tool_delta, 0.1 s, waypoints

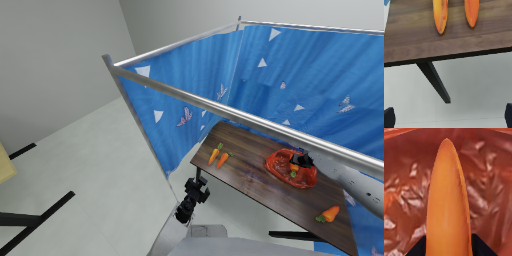R 743 795 367, 14 94 31, 89 2 -45, 34. L 51 736 202, 39 61 69, 81 12 -57, 89. Base. Camera 864, 0 75 66, 100 0 0

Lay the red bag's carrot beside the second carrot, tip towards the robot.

R506497477502500494477 L500500500500499500500
